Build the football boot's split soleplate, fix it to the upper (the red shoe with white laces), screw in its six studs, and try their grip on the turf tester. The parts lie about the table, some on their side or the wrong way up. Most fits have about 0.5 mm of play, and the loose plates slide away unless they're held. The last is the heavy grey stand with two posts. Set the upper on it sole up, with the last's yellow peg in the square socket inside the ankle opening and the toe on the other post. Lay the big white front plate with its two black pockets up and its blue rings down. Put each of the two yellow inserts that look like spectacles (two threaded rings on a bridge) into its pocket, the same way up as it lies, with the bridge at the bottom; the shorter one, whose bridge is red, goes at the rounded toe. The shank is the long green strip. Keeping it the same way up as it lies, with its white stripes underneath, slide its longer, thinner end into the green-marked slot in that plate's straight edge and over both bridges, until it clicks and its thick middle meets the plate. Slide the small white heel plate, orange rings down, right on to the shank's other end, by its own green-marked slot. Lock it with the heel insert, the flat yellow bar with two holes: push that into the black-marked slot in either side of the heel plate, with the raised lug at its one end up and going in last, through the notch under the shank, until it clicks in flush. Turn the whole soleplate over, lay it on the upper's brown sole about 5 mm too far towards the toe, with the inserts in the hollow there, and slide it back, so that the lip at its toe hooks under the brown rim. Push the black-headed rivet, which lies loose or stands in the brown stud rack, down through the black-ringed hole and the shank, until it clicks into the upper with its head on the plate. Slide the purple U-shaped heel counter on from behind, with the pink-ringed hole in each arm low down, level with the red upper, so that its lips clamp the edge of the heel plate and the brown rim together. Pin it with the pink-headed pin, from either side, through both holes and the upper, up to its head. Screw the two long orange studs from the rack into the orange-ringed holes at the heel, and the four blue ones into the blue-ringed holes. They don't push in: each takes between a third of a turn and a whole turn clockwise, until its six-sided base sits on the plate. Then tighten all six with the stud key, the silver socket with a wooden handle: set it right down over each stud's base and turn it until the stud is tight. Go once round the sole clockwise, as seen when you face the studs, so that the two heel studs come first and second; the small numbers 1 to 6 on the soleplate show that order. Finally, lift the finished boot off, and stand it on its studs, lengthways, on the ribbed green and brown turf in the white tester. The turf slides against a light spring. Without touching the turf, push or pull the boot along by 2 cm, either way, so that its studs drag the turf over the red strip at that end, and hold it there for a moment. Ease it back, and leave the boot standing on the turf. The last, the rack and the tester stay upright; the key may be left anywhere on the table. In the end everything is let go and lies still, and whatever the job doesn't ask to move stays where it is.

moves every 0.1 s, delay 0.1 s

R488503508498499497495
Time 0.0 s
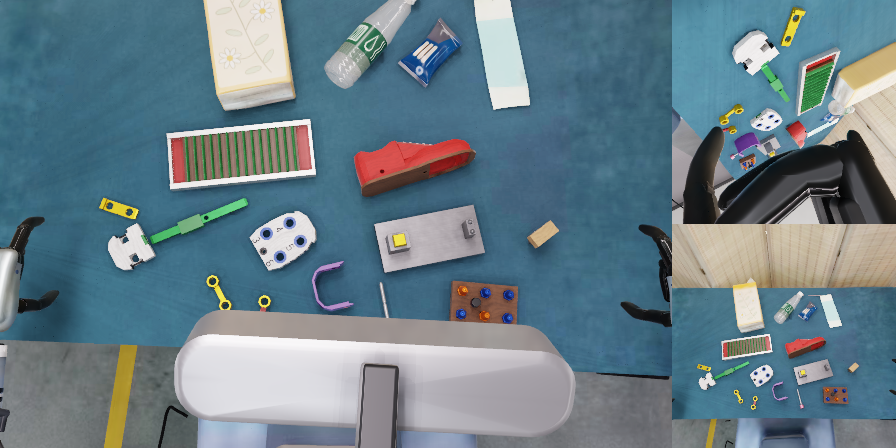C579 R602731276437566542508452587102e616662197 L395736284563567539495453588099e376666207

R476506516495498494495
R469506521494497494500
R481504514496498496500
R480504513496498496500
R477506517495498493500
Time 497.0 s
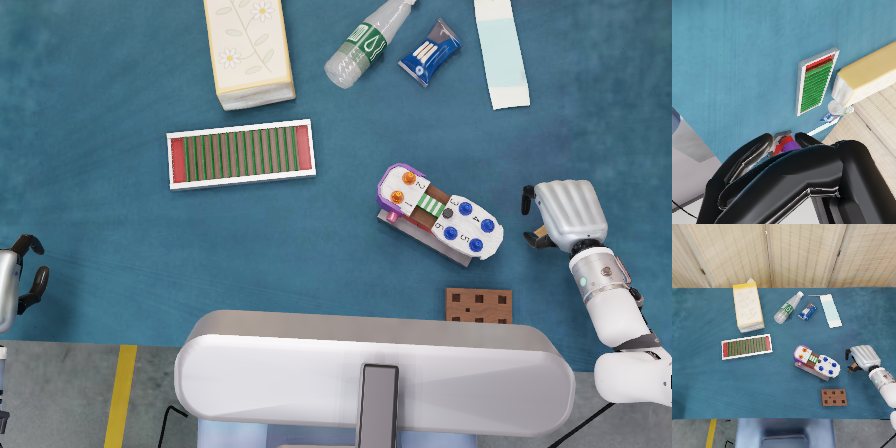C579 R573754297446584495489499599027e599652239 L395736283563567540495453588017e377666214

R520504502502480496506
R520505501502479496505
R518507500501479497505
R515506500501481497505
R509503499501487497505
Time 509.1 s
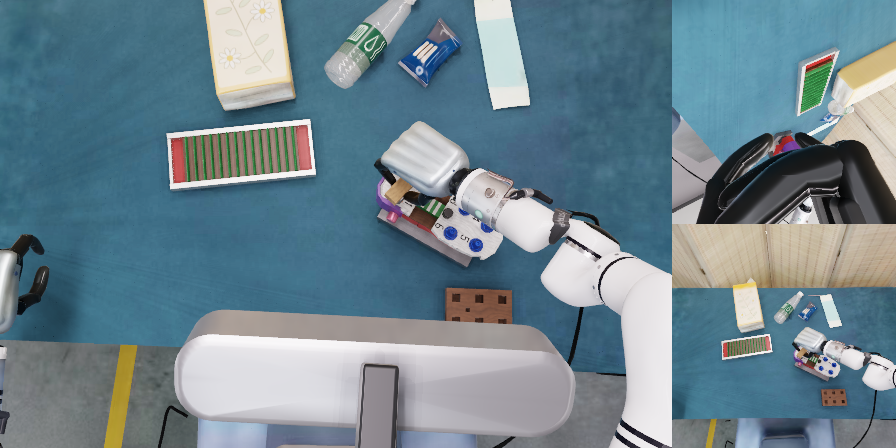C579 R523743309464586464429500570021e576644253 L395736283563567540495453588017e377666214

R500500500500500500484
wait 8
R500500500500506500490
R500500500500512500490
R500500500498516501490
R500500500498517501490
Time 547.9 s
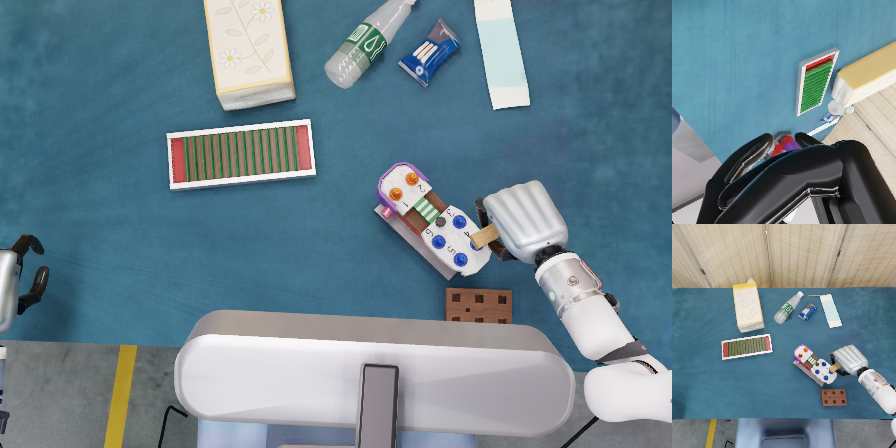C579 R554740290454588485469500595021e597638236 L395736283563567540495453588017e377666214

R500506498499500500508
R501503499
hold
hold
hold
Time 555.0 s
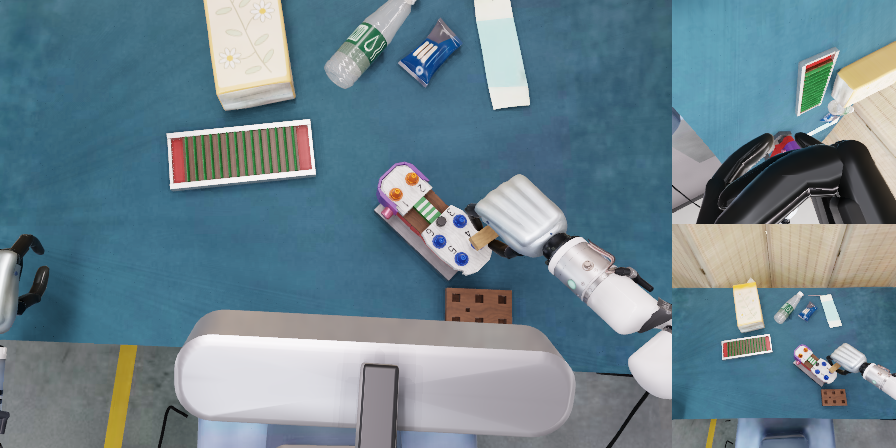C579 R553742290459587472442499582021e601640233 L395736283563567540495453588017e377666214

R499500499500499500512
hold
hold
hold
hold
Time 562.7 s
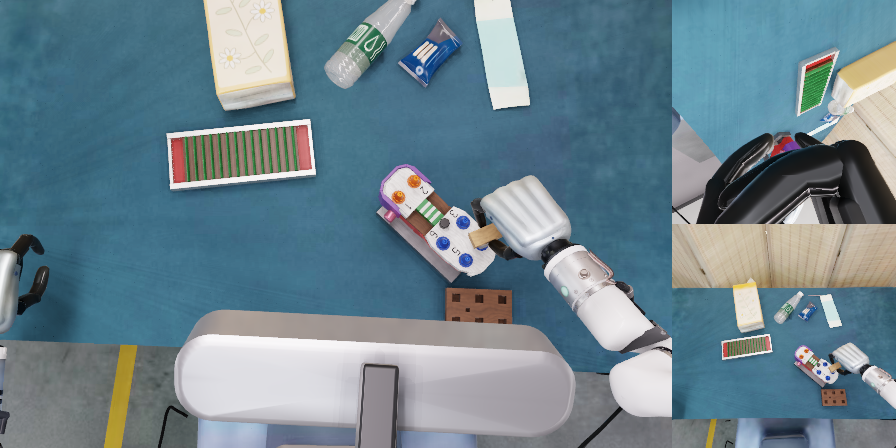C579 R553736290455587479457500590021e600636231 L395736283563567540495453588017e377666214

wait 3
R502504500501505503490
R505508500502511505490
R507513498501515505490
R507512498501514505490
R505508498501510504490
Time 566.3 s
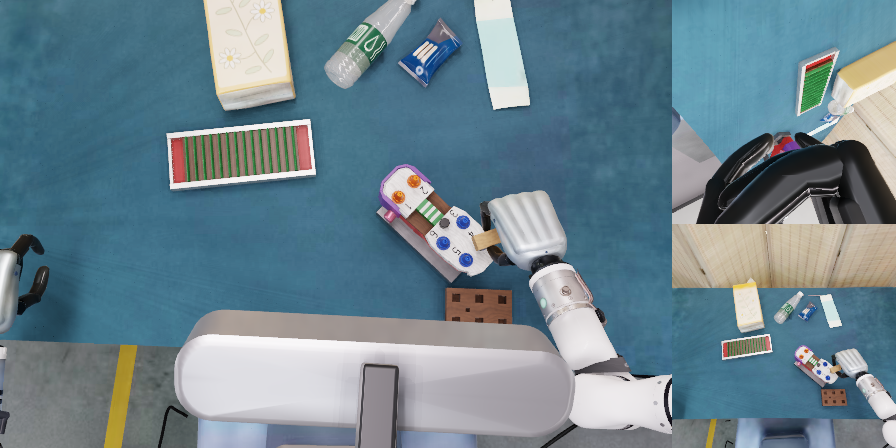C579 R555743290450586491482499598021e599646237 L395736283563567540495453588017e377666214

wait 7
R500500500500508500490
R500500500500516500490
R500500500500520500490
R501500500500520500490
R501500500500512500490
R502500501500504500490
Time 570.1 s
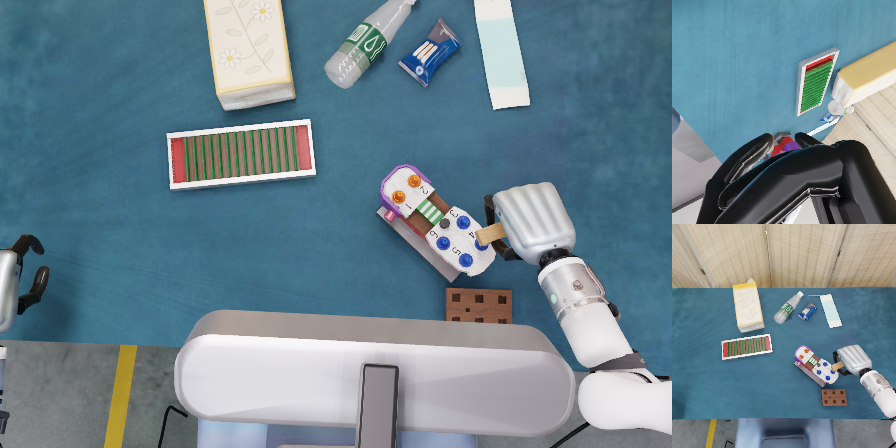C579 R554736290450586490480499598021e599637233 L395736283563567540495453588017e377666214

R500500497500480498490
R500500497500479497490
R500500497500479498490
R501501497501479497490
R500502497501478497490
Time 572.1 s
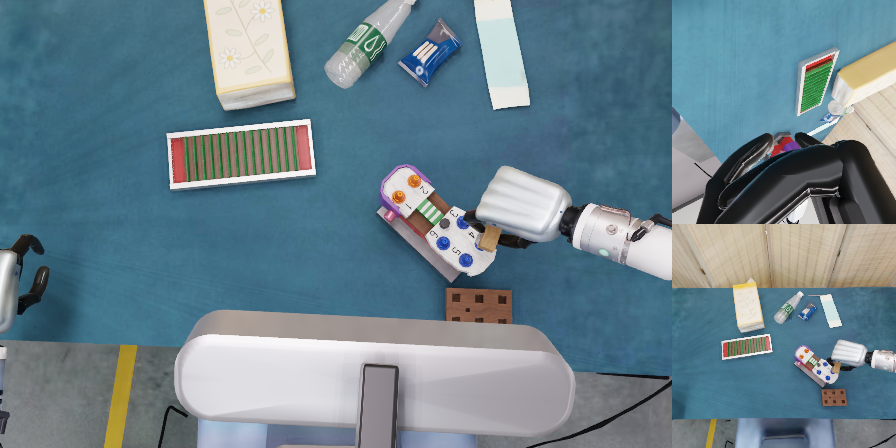C579 R554736290474586457414500551021e597642238 L395736283563567540495453588017e377666214

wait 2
R501504500
R501508501500499499490
R502510501500498499490
R502509502
R501506501500499499490
R501505500
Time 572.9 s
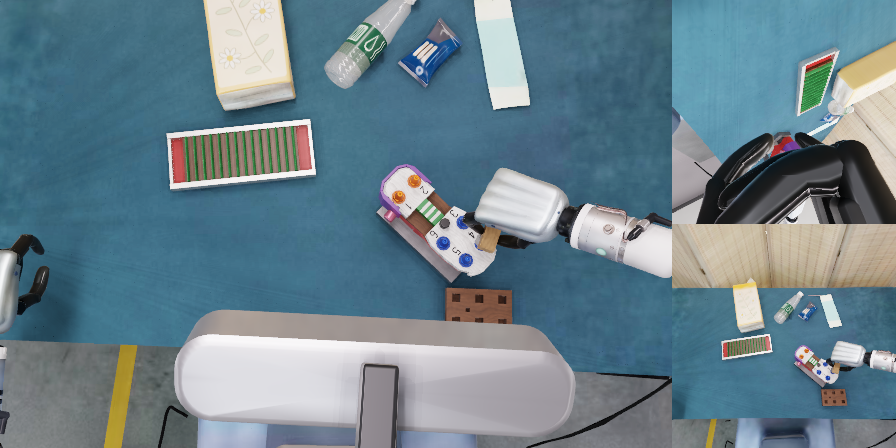C579 R555740290476587456413501549021e597646239 L395736283563567540495453588017e377666214

R500506501
R501504501500500500508
R501502501
hold
hold
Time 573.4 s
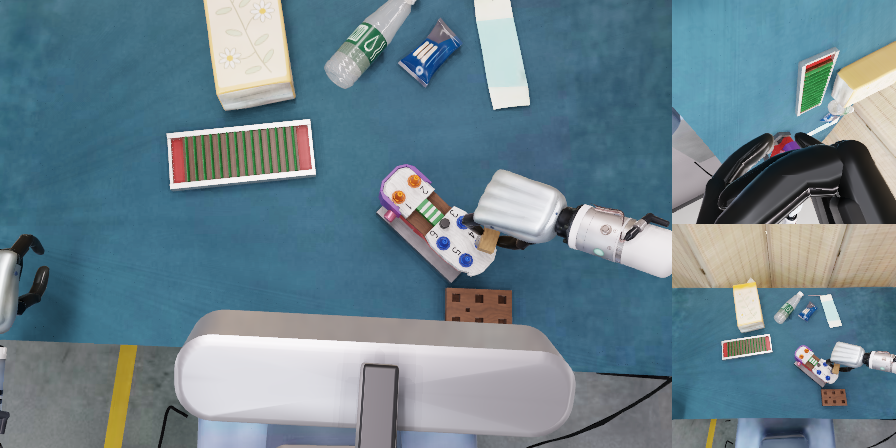C579 R555742290477587456413501549021e597647240 L395736283563567540495453588017e377666214

hold
R500499500500500500514
R500499500500500500512
hold
hold
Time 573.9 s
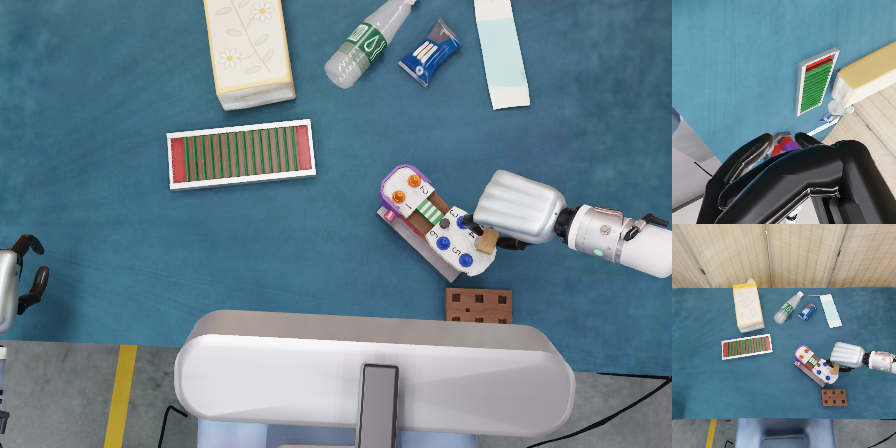C579 R555742290477587456413501549023e597647240 L395736283563567540495453588017e377666214

hold
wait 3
R500503500501492501500
R500506499501485501500
R497507496500488501500
R496504495499494501489
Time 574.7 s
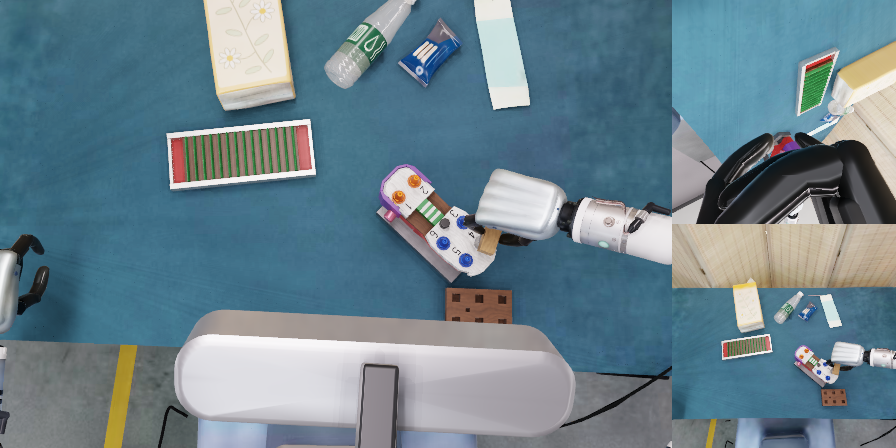C579 R555743290481587454408500539023e595652242 L395736283563567540495453588017e377666214

R499502498499499500489
R500501500500500500495
hold
hold
hold
R500501500500500500484
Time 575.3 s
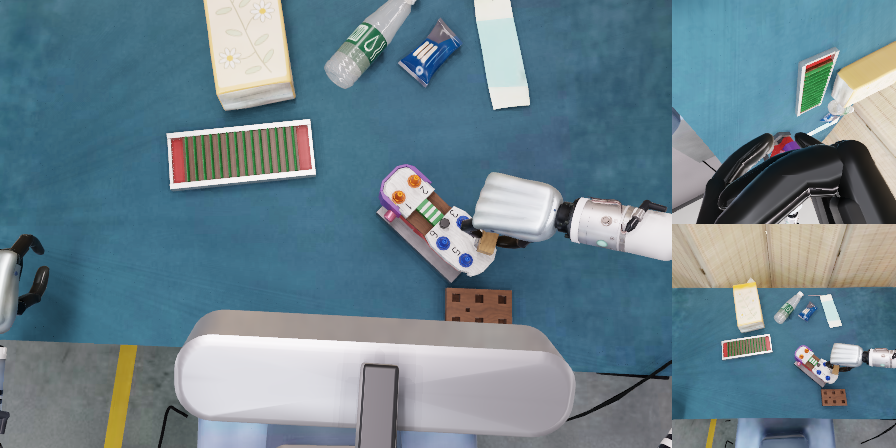C579 R555743290482587453407500536021e595654243 L395736283563567540495453588017e377666214

R500501500500500500484
R500501500500500500484
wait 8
R500501500500508500490
R500501499500516500490
R501501499499520499490
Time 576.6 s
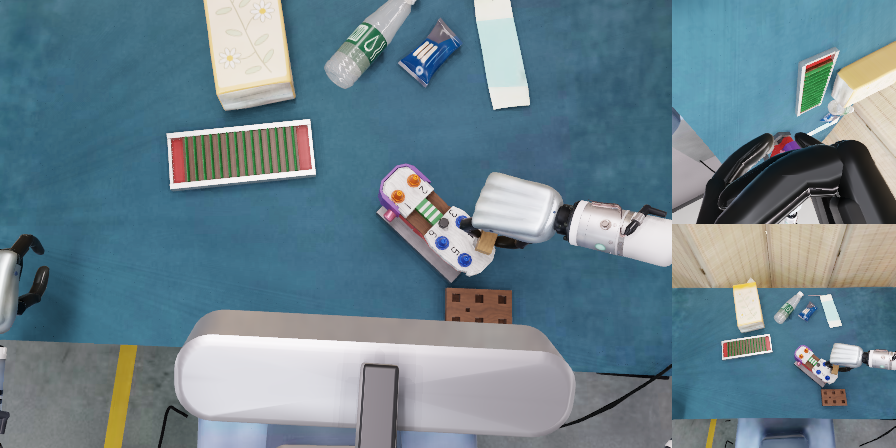C579 R554743290478587455409499542021e596652242 L395736283563567540495453588017e377666214

R502501500499520499490
R504501502499513499490
R504501502499506500490
R503501502
R503501502
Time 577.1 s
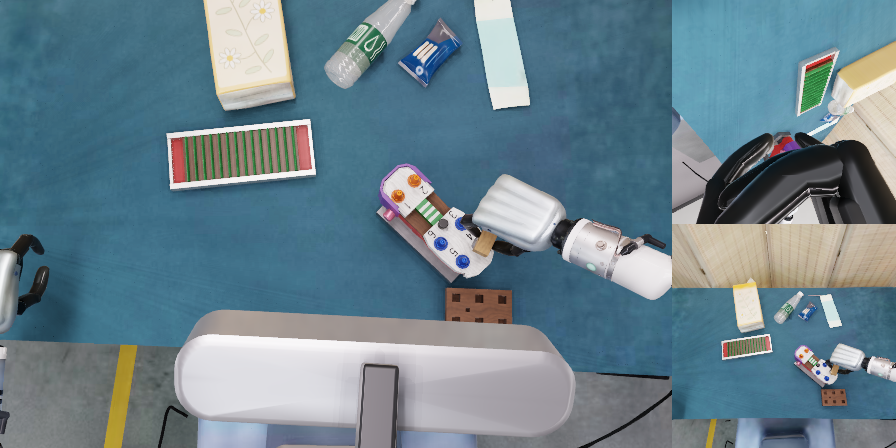C579 R554743289470587460419499559021e600646236 L395736283563567540495453588017e377666214

R503501502
R503501502
R503501502
R503501502
R503501502
R503501502
R503501502
R503501502
R503501502
R503501502500507499490
R503501501500513499490
R504501502499510500490
R505501502498505500490
R505501502
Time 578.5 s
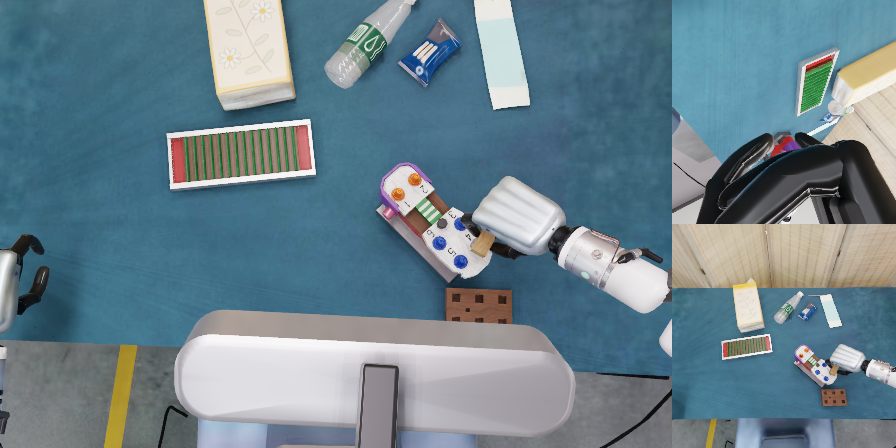C579 R553743289466586463425499567021e602645233 L395736283563567540495453588017e377666214

R505501502
R505501502
R505501502
R505501502
R505501502
R505501502
R505501502
R505501502
R505501502
R505501502
R504501502500496499508
R503501502500491499500
R500501500500487498514
R498501498500486499513
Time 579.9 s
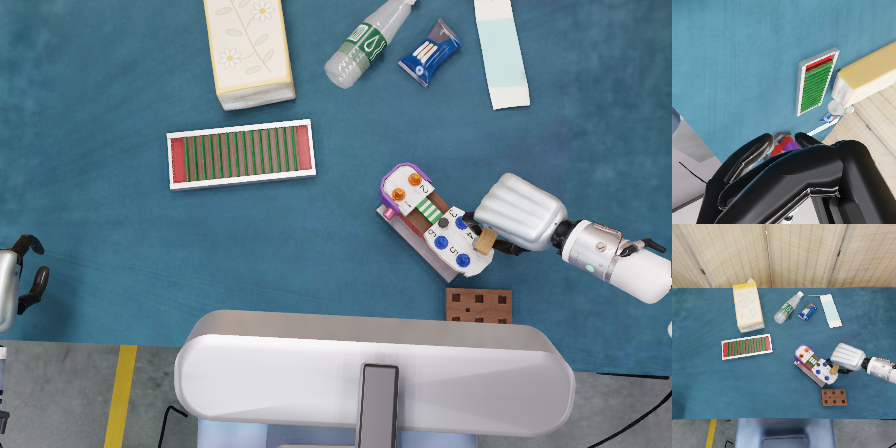C579 R554743290469586460421499561021e600646235 L395736283563567540495453588017e377666214

R498501498500491499505
R498500498500497500500
R499498500
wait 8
R500499500500496500500
R501499501501492500500
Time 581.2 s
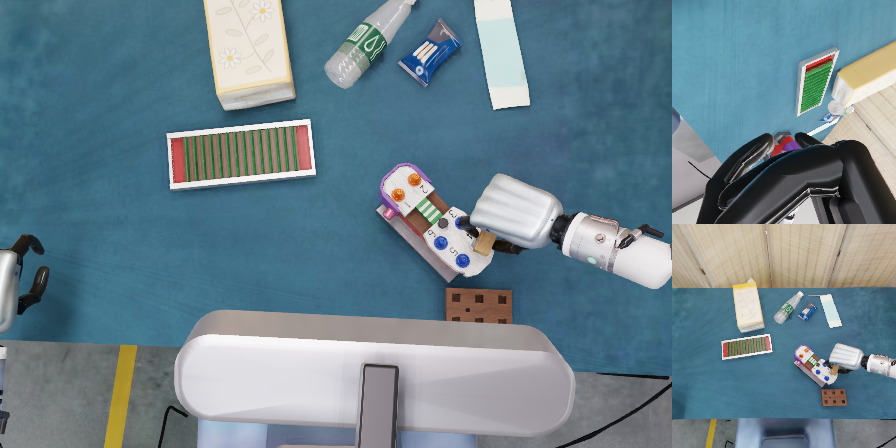C579 R554743289474586457415500553023e598647239 L395736283563567540495453588017e377666214

R499501499501493500489
R498502497499497500489
R498502498
R498501498
R499501498
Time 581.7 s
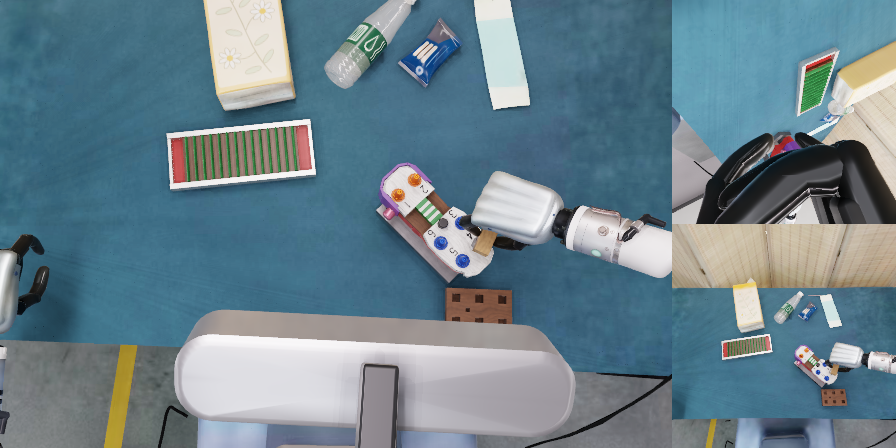C579 R554743290476587456412500547021e597649240 L395736283563567540495453588017e377666214

R499501498
R500501499500500500484
R500501499500500500484
R500501499500500500484
hold
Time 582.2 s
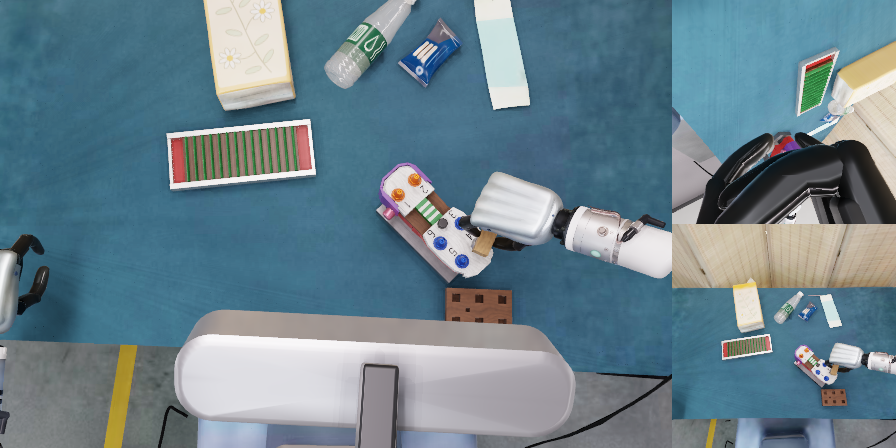C579 R554743290476587456412500547021e597649240 L395736283563567540495453588017e377666214

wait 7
R500501499500506500490
R500501499500512500490
R501501500499515500490
R501501500499516500490
R501501501499510500490
R502501501499505500490
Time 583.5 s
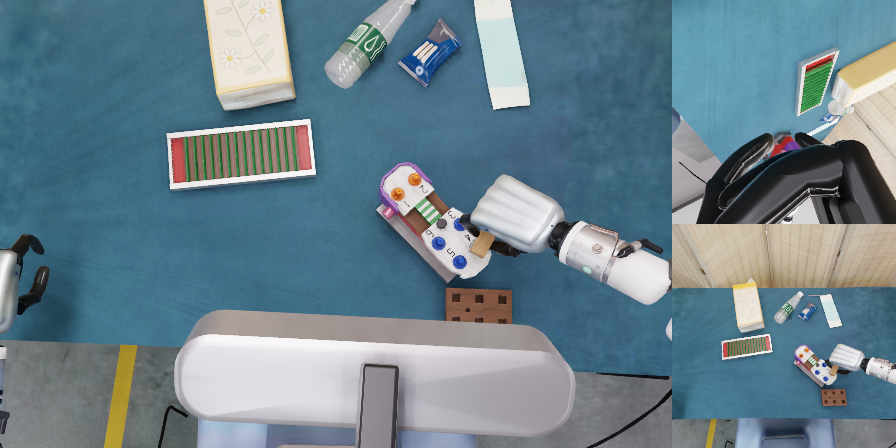C579 R553743289469587462422499562021e600645235 L395736283563567540495453588017e377666214

R503501502
R503501502
R502501502
R502501502
R502501502
R502501502
R502501502
R502501502
R502501501
R502501501
R502501502
R503501501500507500490
R503501501500514500490
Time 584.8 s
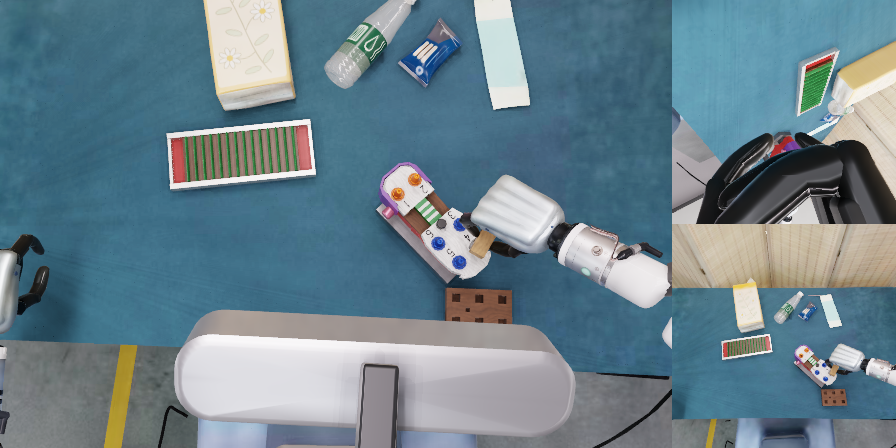C579 R553743289468587462423499564021e601644234 L395736283563567540495453588017e377666214

R503501501499512500490
R504501502498506500490
R505501502
R505501502
R505501502
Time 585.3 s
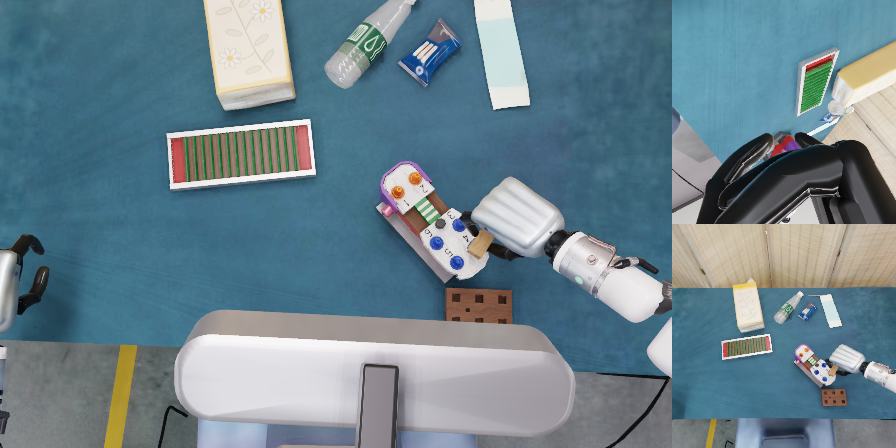C579 R553743289463586466431499572021e603644231 L395736283563567540495453588017e377666214

R505501502
R505501502
R504501502
R504501502
R504501501
R504501501
R503501501
R503501501
R503501501
R503501501
R503501501
R503501501
R503501501
R503501501
R503501501
R502501501500495499490
R502501501500489499490
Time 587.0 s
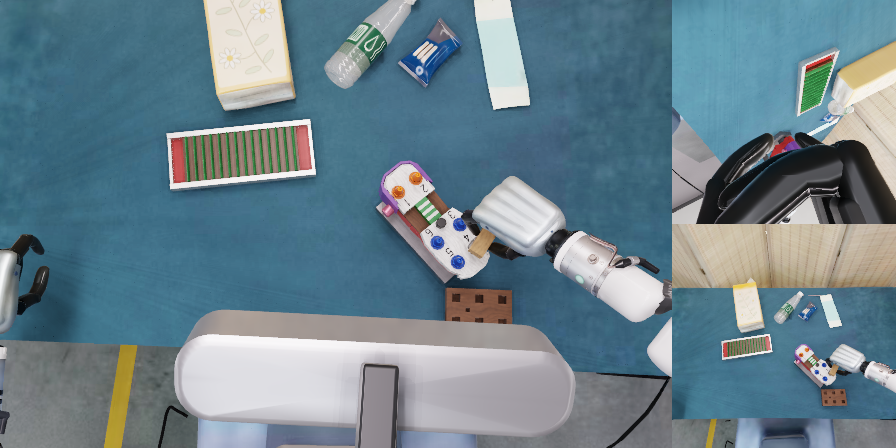C579 R553743289463586465431499573021e603644232 L395736283563567540495453588017e377666214

R500501500501485499490
R496501497501484500490
R495501495501489500490
R495501495500495501490
R495495495
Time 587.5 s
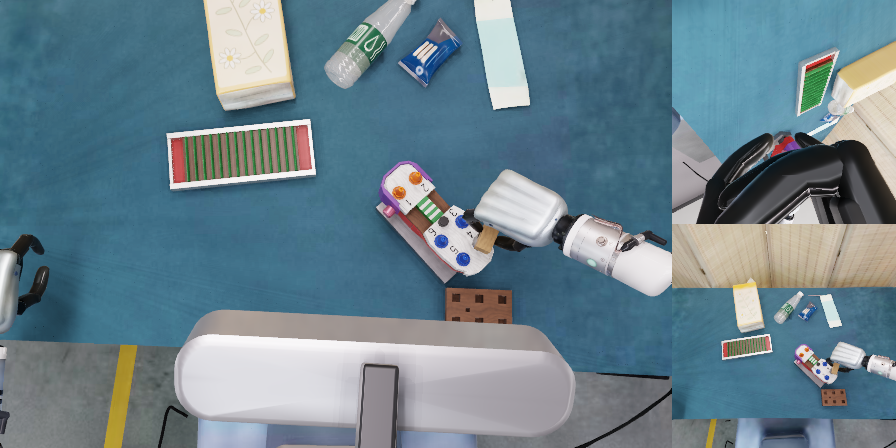C579 R555743291470587461420500560021e600645236 L395736283563567540495453588017e377666214

R495489495
R495481496
R496478496
R489483492500490501490
R482490488500482501490
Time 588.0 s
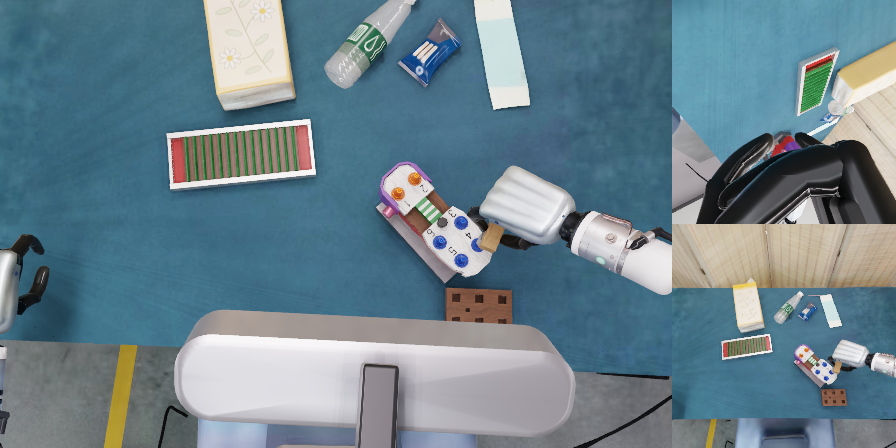C579 R555737290471587460419501559021e599641236 L395736283563567540495453588017e377666214

R482495489500486501490
R483497488500487502490
R485497488499487502490
R484496488499487502490
R487497490499490502490
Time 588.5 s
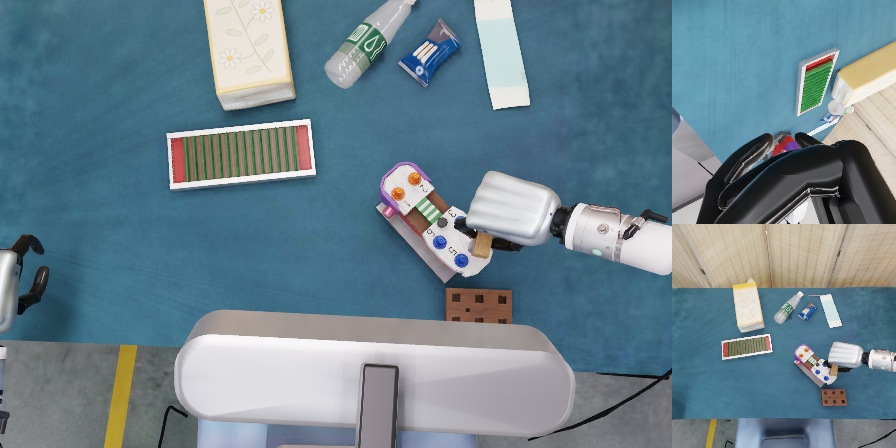C579 R551735288480587455410501543021e596641239 L395736283563567540495453588017e377666214

R488500490499491502490
R488502489499491502490
R487502488499490502490
R488501489499490501490
R489500490498493501490
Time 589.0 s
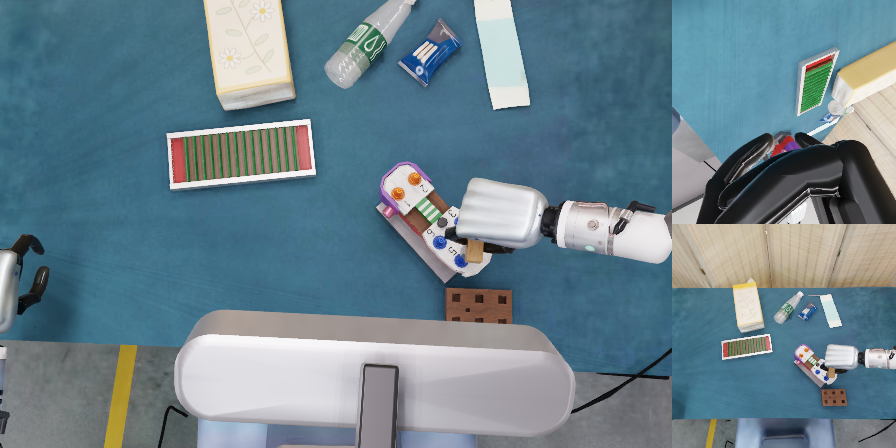C579 R548736286485587453405501531021e593644242 L395736283563567540495453588017e377666214

R492499492498496502490
R494499493499497502490
R494499493499497502490
R494499493499497502490
R494499493
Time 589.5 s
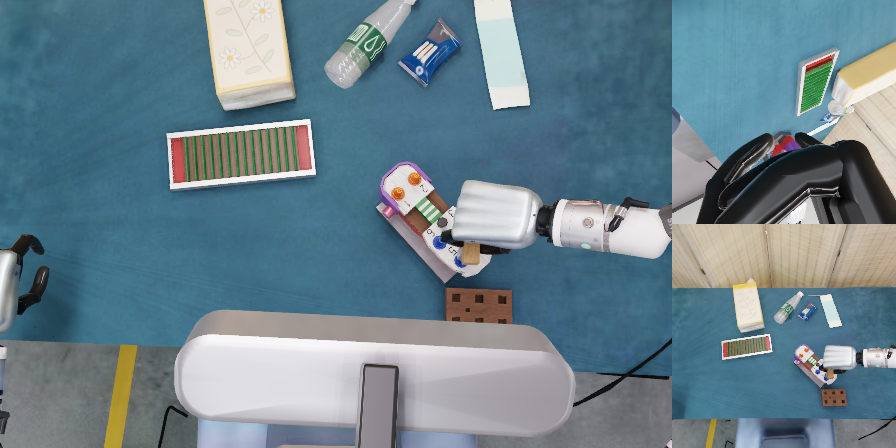C579 R547736285488587452403501526021e592645243 L395736283563567540495453588017e377666214

R496499496
R497500497
R499500498
hold
hold
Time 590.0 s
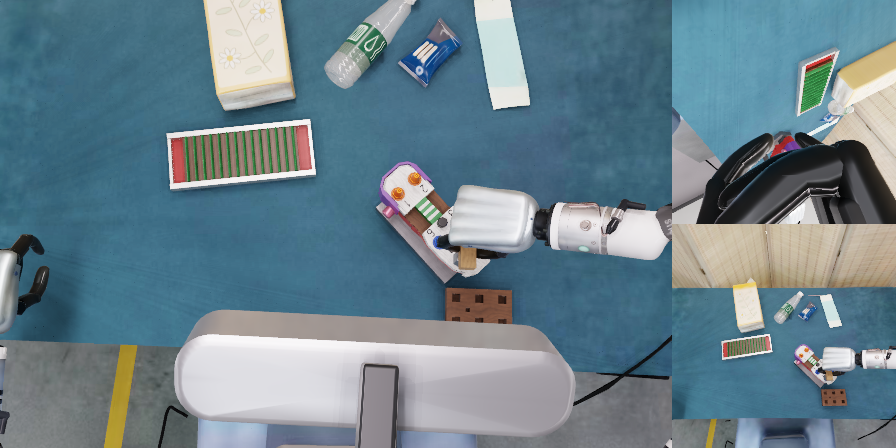C579 R546736284487586451403499525021e592646243 L395736283563567540495453588017e377666214

hold
R501504500502503499490
R502508500504505498490
R505509502504507497490
R506508503504507498490
R504505502502505499490
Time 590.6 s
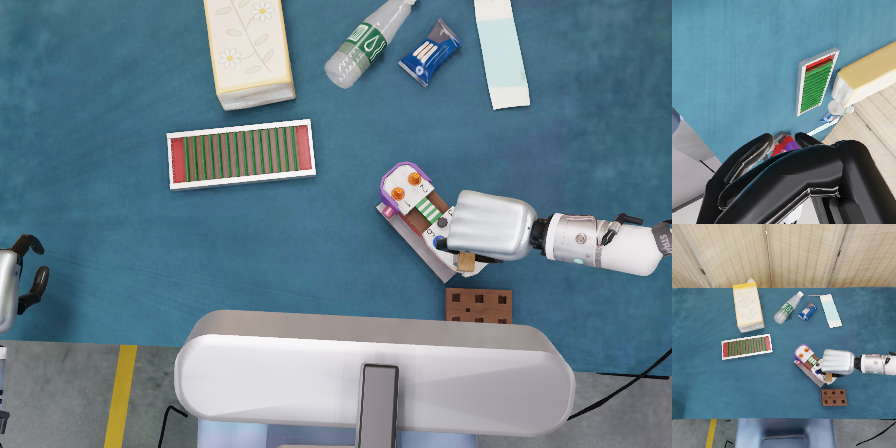C579 R546739283487589456405501530021e594644241 L395736283563567540495453588017e377666214

R503504502
R501504503
R501504501501500500508
hold
hold
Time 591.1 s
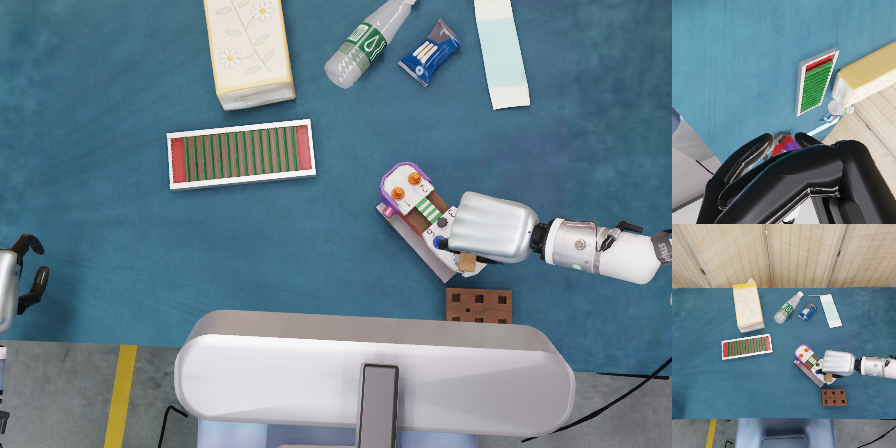C579 R547741284486590458405501533021e595645241 L395736283563567540495453588017e377666214

hold
hold
R500500501500500500514
R500500501500500500512
hold
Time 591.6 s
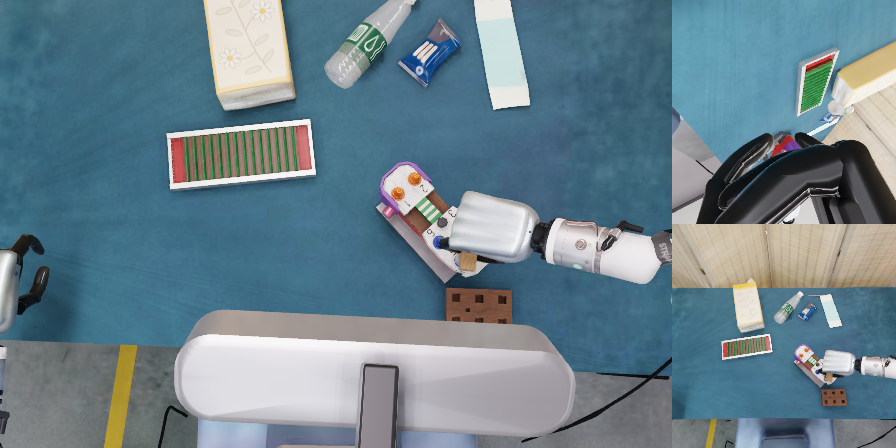C579 R547741284486590458406501533022e595645241 L395736283563567540495453588017e377666214

hold
hold
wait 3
R500502499498495500500
R500505498496490501500
R499507497496487501500
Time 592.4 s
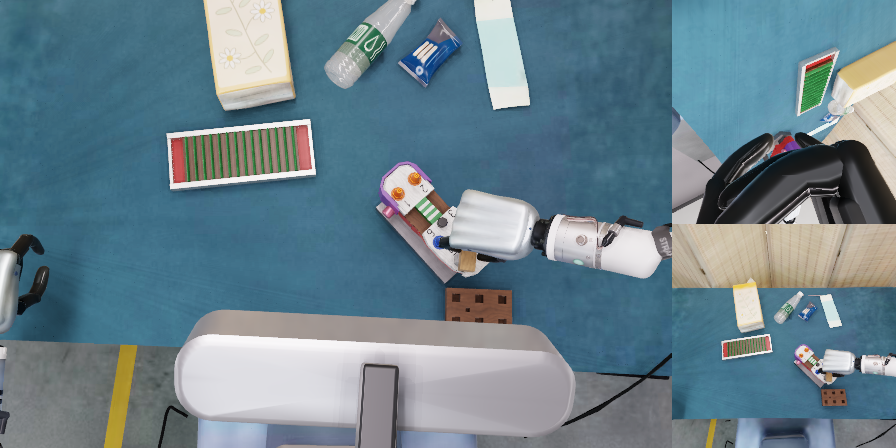C579 R547742284487589456404501529023e594647242 L395736283563567540495453588017e377666214

R498507495496487501500
R498504496497492501489
R499502497499497501489
R500501499500500500495
hold
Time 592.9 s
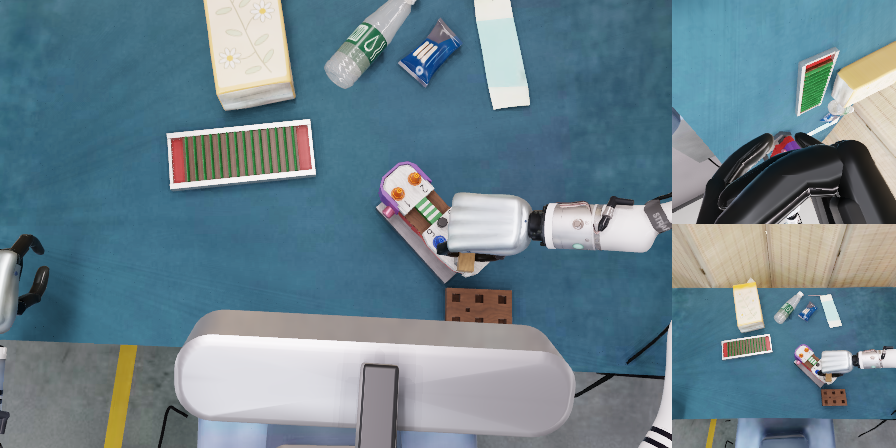C579 R546743283492586450401500516021e590655247 L395736283563567540495453588017e377666214

hold
hold
R502500500500500499484
R501500500500500500484
R501501500500500500484
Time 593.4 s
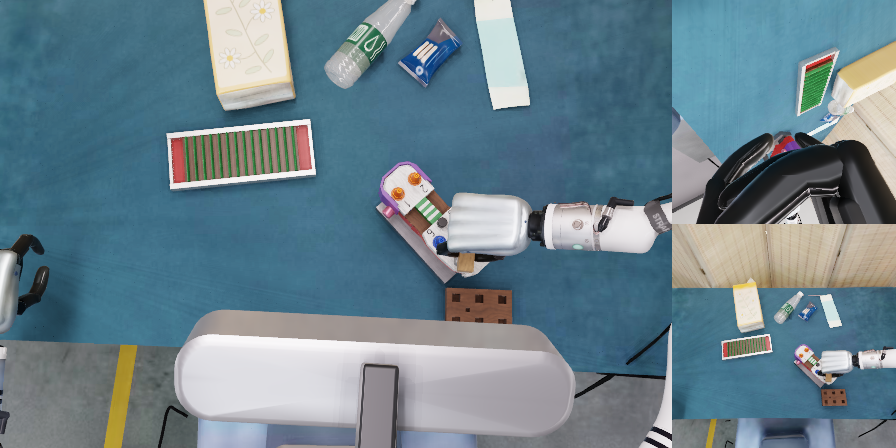C579 R547743284492587451401500517021e590655247 L395736283563567540495453588017e377666214

hold
hold
hold
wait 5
R500500500500506500490
R500500499500512500490
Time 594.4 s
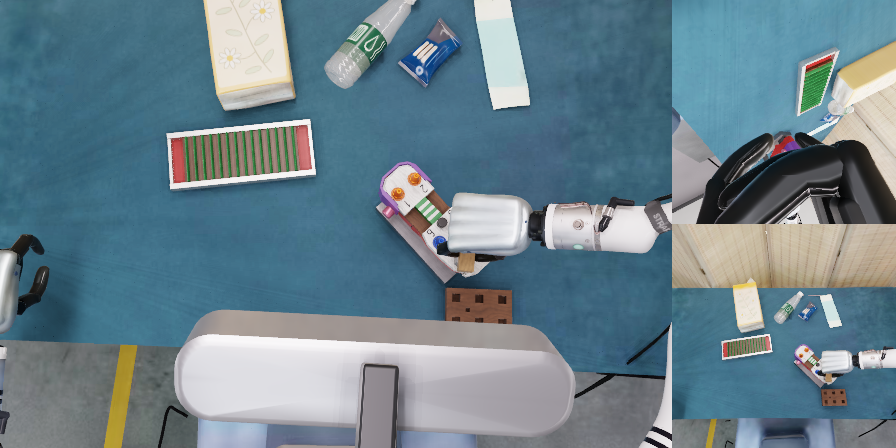C579 R546744283491586451402500518021e591654246 L395736283563567540495453588017e377666214

R502500501500516499490
R503500502500516499490
R504500502500516499490
R504500503500516499490
R504500503500517499490
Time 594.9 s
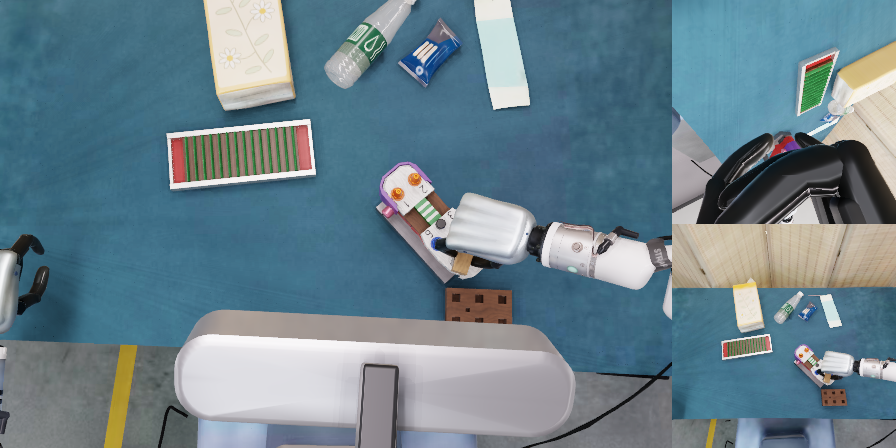C579 R545744283479586454409499541021e596647240 L395736283563567540495453588017e377666214

R505500503500517499490
R506501503499511499490
R506501504499505499490
R505501503
R505501503
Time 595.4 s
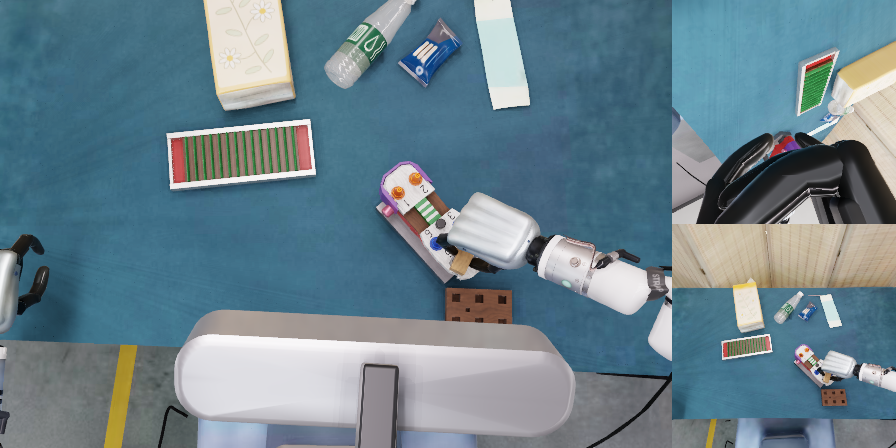C579 R545743283471586458417499556021e600644235 L395736283563567540495453588017e377666214

R505501503
R505501503
R504501503
R504501502
R504501502
R504501502
R503501502
R503501502
R503501501
R503501501
R503501501
R503501501
R503501501
R503501501
R503501501
R502501501
R502501501
R502501501
R502501501
R502501501
R502501501
R502501501501506499490
R502501500501512499490
R503501501499510500490
R503501501498505501490
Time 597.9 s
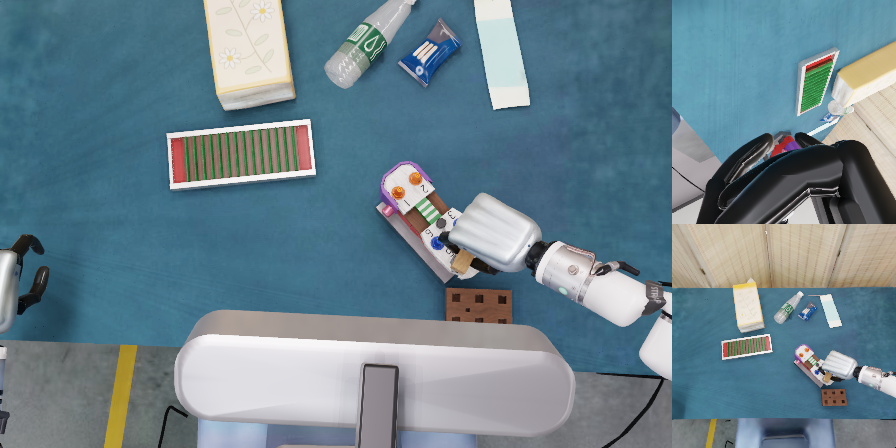C579 R546743283469587462422500563021e602643233 L395736283563567540495453588017e377666214

R502501500
hold
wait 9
R501501500500506500490
R501501500500512500490
R502501500498510501490
